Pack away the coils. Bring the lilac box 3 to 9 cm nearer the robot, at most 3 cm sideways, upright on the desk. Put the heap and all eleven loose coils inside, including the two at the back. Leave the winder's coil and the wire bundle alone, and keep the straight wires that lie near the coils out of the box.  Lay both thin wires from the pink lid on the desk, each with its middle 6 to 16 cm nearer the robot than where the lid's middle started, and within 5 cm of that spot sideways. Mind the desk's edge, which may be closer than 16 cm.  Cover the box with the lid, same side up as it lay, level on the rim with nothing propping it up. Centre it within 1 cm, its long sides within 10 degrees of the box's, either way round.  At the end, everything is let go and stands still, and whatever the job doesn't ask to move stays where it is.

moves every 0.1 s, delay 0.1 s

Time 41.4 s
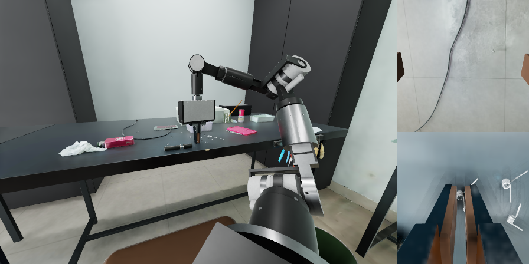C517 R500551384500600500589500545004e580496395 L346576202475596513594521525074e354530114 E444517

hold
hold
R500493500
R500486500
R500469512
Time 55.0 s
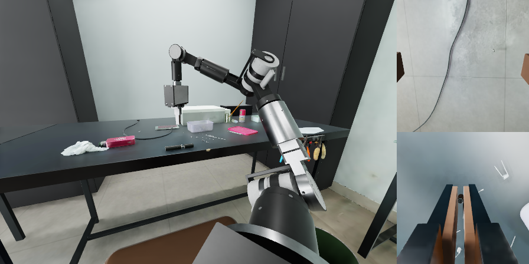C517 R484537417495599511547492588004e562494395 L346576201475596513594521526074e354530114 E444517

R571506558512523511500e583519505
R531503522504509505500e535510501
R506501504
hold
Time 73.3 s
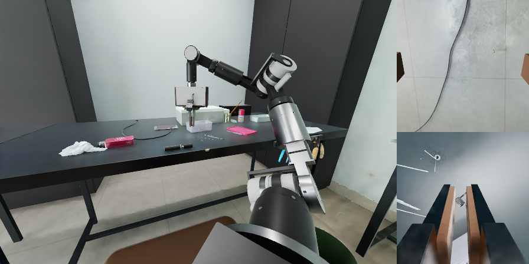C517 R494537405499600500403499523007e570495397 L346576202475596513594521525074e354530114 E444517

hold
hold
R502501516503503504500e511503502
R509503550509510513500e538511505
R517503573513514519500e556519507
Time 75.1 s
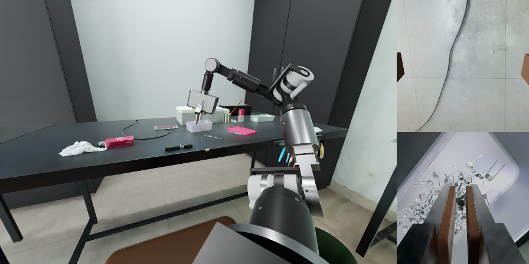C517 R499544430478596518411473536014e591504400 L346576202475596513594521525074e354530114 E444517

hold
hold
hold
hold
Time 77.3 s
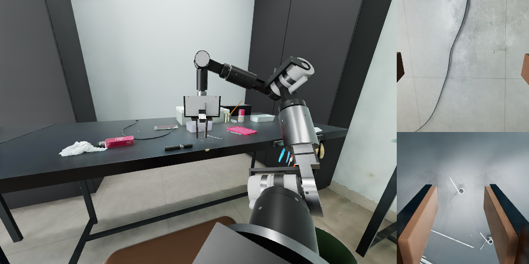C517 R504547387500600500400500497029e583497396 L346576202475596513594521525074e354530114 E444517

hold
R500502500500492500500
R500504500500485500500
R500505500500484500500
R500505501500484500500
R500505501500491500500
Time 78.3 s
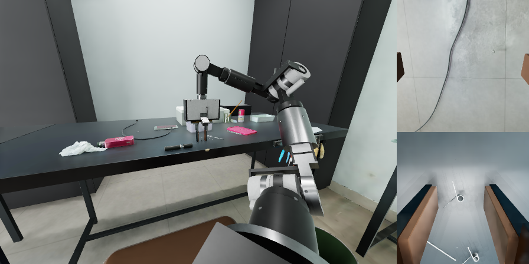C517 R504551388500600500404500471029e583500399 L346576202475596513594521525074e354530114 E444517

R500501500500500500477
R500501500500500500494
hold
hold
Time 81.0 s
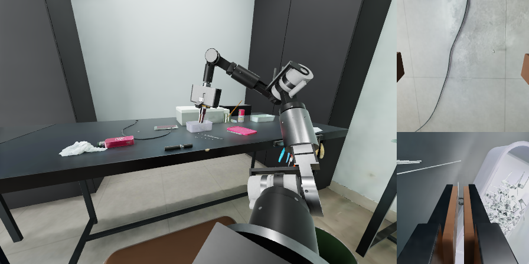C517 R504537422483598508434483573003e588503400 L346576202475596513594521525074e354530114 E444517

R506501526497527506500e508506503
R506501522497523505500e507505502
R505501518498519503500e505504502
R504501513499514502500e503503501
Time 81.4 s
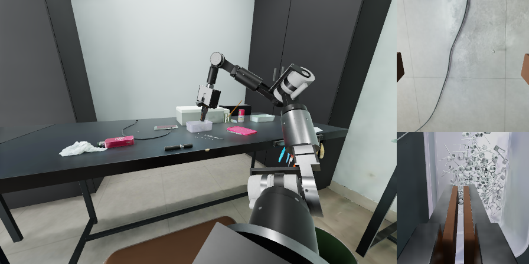C517 R507538431479597511465482592003e591505401 L346576202475596513594521525074e354530114 E444517

R502501508499508502500e503502501
R501501503500503501500e502501500
hold
hold
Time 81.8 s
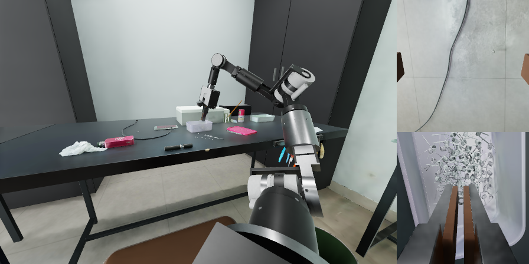C517 R507538433479597512471482594003e592505401 L346576202475596513594521525074e354530114 E444517

hold
hold
R500506500
R500512500
R500514500
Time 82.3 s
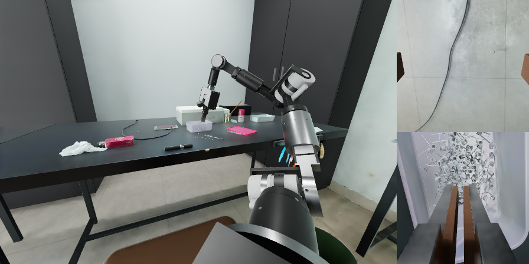C517 R507541433479597512472482594003e593506401 L346576202475596513594521525074e354530114 E444517

R500514500
R501508500
R501503500500500500509
R500501500500500500509
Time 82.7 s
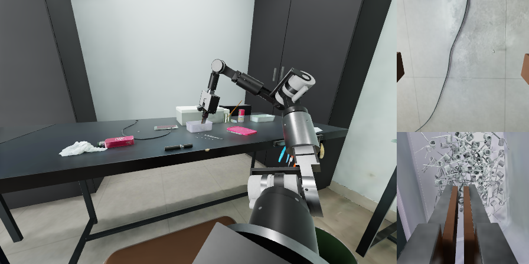C517 R507544433478597512472482594008e595508402 L346576202475596513594521525074e354530114 E444517

hold
hold
hold
hold
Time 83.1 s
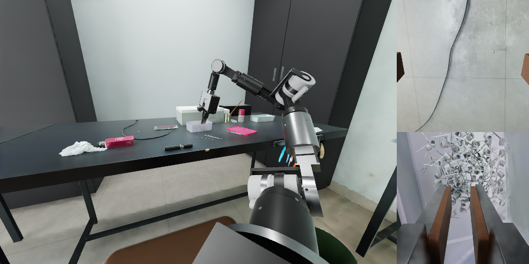C517 R507544433478597512472482594011e594507402 L346576202475596513594521525074e354530114 E444517

R500491500
R500482500
R496469489500500500517
R492458477500500500517
R494474485500499500505
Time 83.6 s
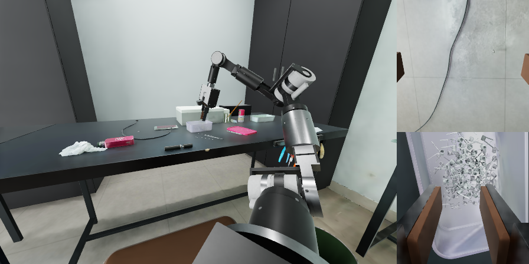C517 R506531429479597512472482594028e591503400 L346576202475596513594521525074e354530114 E444517

R498495497
hold
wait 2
R500501499500501500500e501500500
R498502496499503500500e500500500
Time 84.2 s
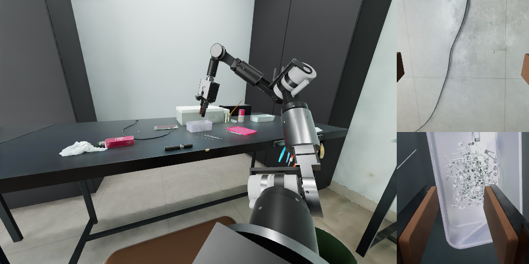C517 R505530428479597512472482594028e588501398 L346576202475596513594521525074e354530114 E444517

R496504492498506500500e497499500
R494507489497509499500e496499500
R493509486496511498500e493498500
R493510483496513498500e492498500
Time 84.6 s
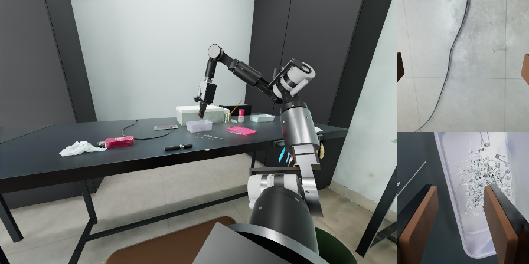C517 R503533423481598510484487598028e587500398 L346576202475596513594521525074e354530114 E444517

R492511481495514497500e492498500
R492512479495515497500e491497500
R493514478495517497500e491498500
R494514479496517496500e491498500
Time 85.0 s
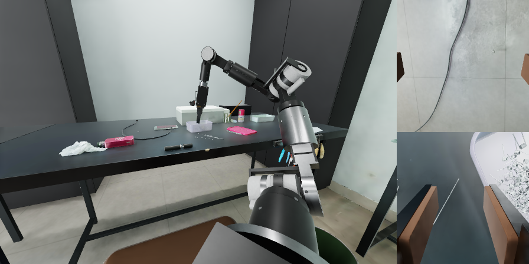C517 R500538414487599506508495600028e583499398 L346576202475596513594521525074e354530114 E444517

R495513479496516496500e490497500
R496513479496516496500e491498500
R497513481497515496500e491498500
R497512482498514496500e492498500
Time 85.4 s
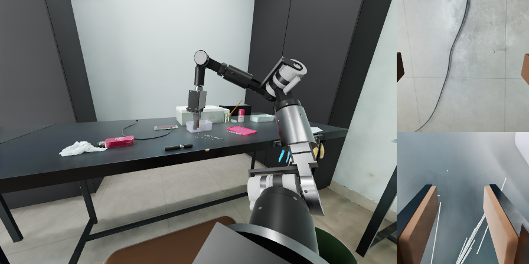C517 R498543405495600502532499595028e579498398 L346576202475596513594521525074e354530114 E444517

R498510484498512496500e492499500
R499508488498509497500e494499500
R500506491499507498500e496499500
R500504495500505499500e498500500
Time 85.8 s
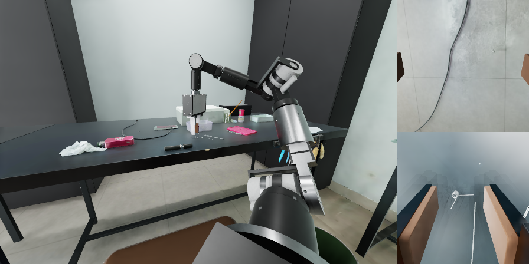C517 R497547400499600500546500589028e577498398 L346576202475596513594521525074e354530114 E444517

R500502498e499500500
hold
hold
hold
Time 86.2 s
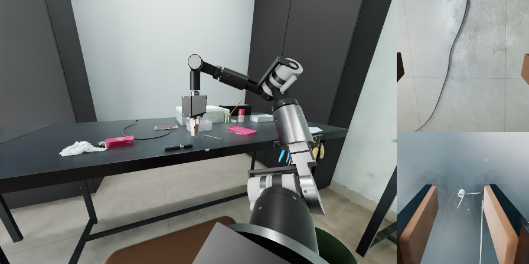C517 R497547399500600500548500588028e577497398 L346576202475596513594521525074e354530114 E444517

hold
R501502499500507500500
R502504499500515500500
R502504499500517500500
R502504499500516499500
R501505500500509499500
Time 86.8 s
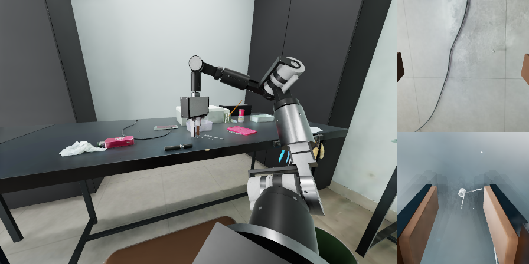C517 R498549399500600500567500574028e578497397 L346576202475596513594521525074e354530114 E444517

R500505500
R500505500
R500505500
R500503500500500500477
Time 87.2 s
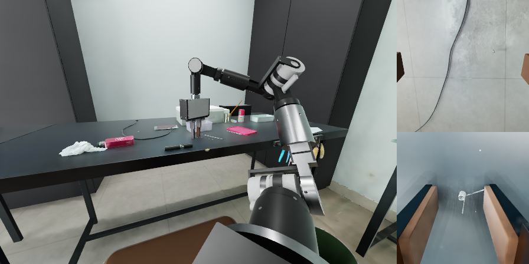C517 R498551399500600500569499573028e578497397 L346576202475596513594521525074e354530114 E444517

R501501500500500500477
R501500500500500500495
hold
hold
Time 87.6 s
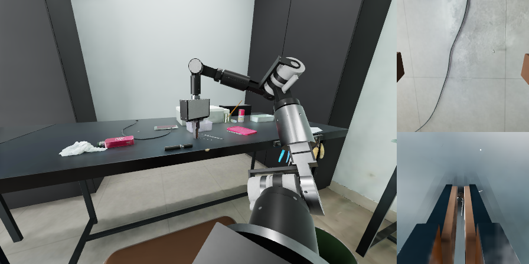C517 R498551399500600500569500573004e578497397 L346576202475596513594521525074e354530114 E444517

hold
R500493500
R500486500
R500470511
R502455523
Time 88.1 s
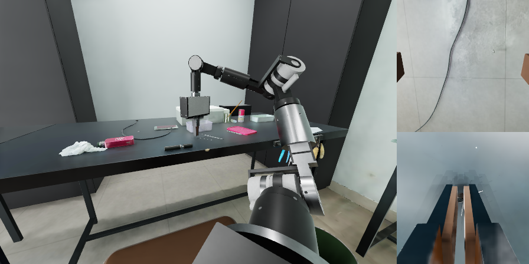C517 R498544401501600500569499573004e577496396 L346576202475596513594521525074e354530114 E444517

R500473514
R498495502
hold
hold
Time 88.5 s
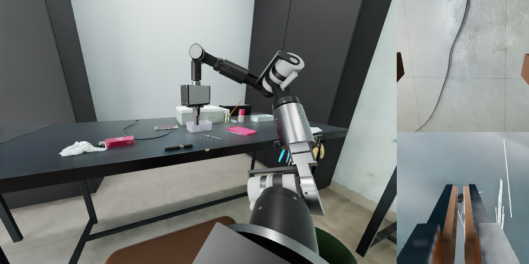C517 R499537405500600500569499573004e573493394 L346576202475596513594521525074e354530114 E444517

hold
R499502510501502499500e496499500
R498504534503509495500e484496498
R500505558507516491500e470494497
R504504567510519489500e464494496
R508500559510517490500e466495495
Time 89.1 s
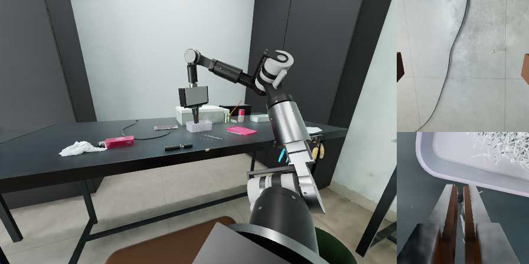C517 R499538427513599509581484556004e565492393 L346576202475596513594521525074e354530114 E444517

R507498537507511493500e477497496
R503499514503504497500e490499499
R500501502
hold
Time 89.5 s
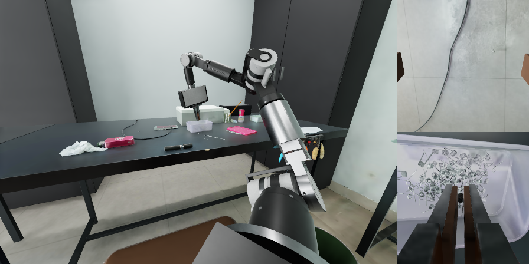C517 R501538436520597513585476547004e558491392 L346576202475596513594521525074e354530114 E444517

hold
hold
R500505500
R500511500
R501512500
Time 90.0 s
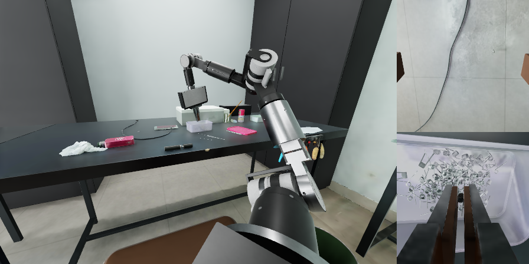C517 R501540436520597514585476547004e559491393 L346576202475596513594521525074e354530114 E444517

R501510500
R500509500
R500506500
R500503500500501500509
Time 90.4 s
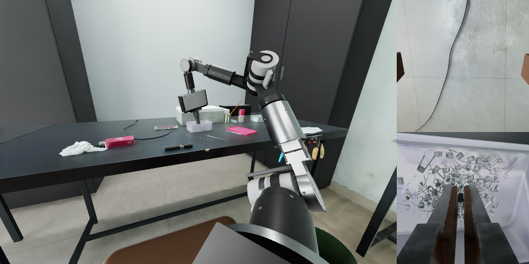C517 R501544436520597514585476547004e560492394 L346576202475596513594521525074e354530114 E444517

R500501500500501500509
hold
hold
hold
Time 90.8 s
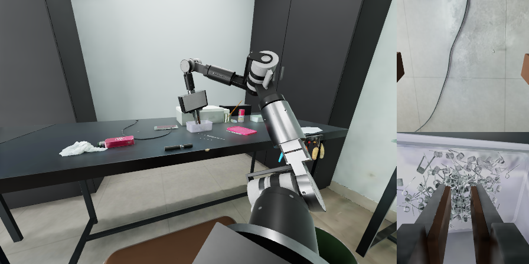C517 R501544436520597513585476546012e560492394 L346576202475596513594521525074e354530114 E444517

hold
R500491500
R500482500
R495483499500499500516
R491486499500499500516
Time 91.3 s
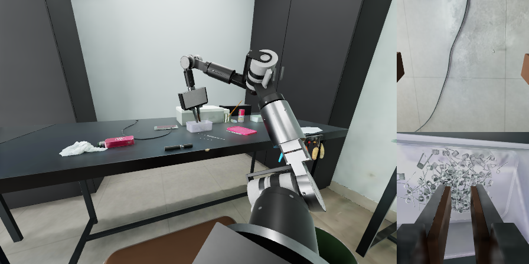C517 R500539436520597513585476547023e558491393 L346576202475596513594521525074e354530114 E444517

R494494499500500500505
hold
hold
hold
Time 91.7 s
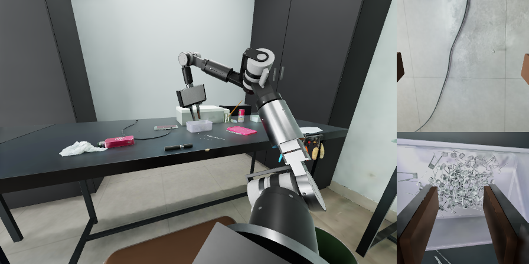C517 R499537436520597513585476547028e551491391 L346576202475596513594521525074e354530114 E444517

R478500501501497503500e487500499
R420502499504490511500e455503494
R362507489507482518500e423510488
R337514474506478520500e409520483
R347519463503480520500e415526480
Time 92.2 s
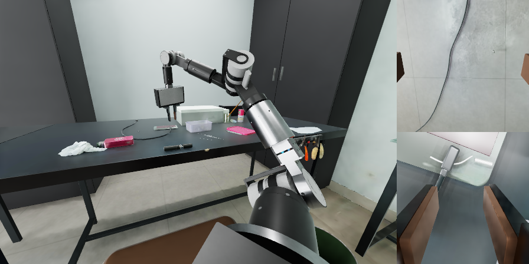C517 R446539431491597523576492565028e531494388 L346576202475596513594521525074e354530113 E444517

R401517468500487513500e446521485
R464508486500495504500e478510494
R494502498
hold
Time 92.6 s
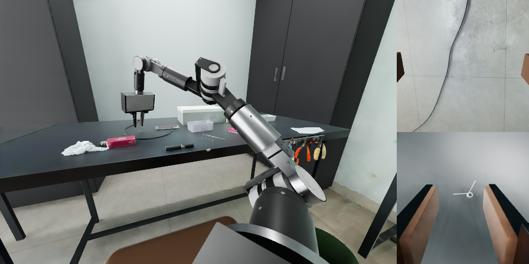C517 R421543424477595522569500573028e513500384 L346576202475596513594521525074e354530114 E444517

hold
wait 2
R500503501500507500500
R501505503500515500500
R501506503500517500500
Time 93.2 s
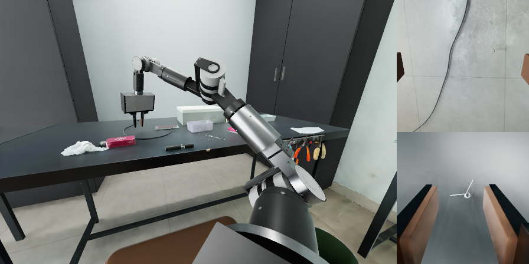C517 R422544424480595524577500564028e512501383 L346576202475596513594521525074e354530114 E444517

R501506503500516500500
R500509502500509500500
R499513501
R501512500
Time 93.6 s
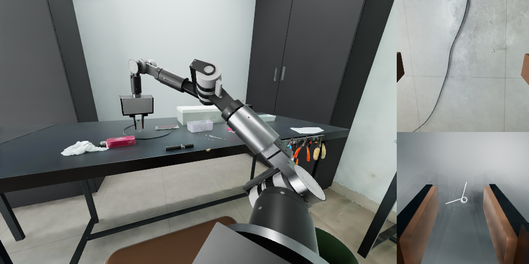C517 R422548425484595527585500553028e511501383 L346576202475596513594521525074e354530114 E444517

R501507500
R501504500
R500502500500500500478
R500500500500500500478
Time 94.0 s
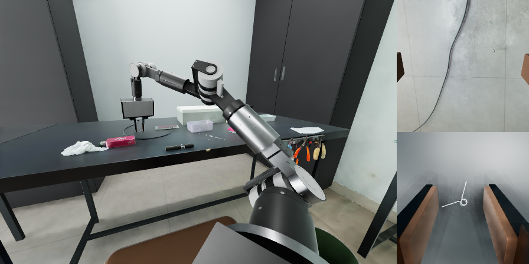C517 R422550425484595527585500552012e512501384 L346576202475596513594521525074e354530114 E444517

R500501500500500500493
hold
hold
hold
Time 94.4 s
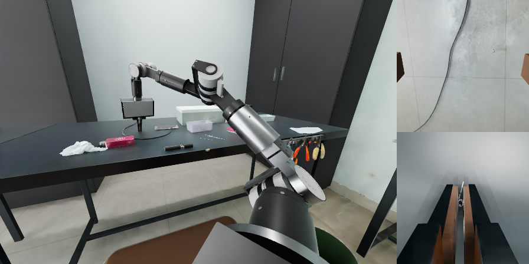C517 R422550425484595527585500553003e512501383 L346576202475596513594521525074e354530114 E444517

hold
R500493500
R500486500
R511470501
R522455502
R513472502
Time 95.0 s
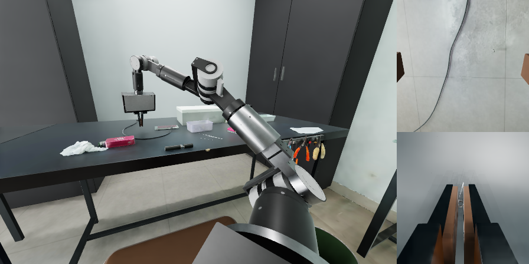C517 R427538426484595526585500552003e511500381 L346576202475596513594521525074e354530114 E444517

R501494501
hold
hold
hold
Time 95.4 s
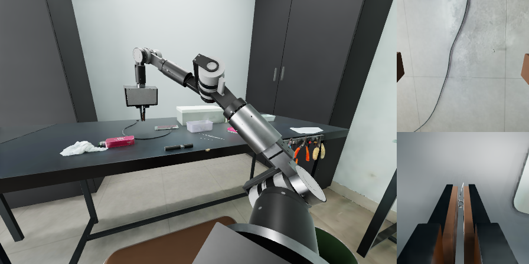C517 R428536426484595527585500552003e516497382 L346576202475596513594521525074e354530114 E444517

R517497506500499498500e511495504
R563490519498499493500e542483513
R614486529495498488500e577475521
R645493527490497486500e600478523
R651506513484497487500e606488519
